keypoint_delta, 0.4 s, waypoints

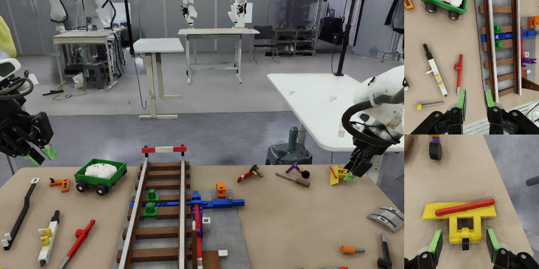R 471 537 822, -36 92 15, 38 0 93, 61. L -344 318 562, 41 89 20, 91 -41 -2, 27. Camera 557, 0 43 90, 100 1 0

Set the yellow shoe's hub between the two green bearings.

R500500500517499542484499460 L500500500504498500496502500
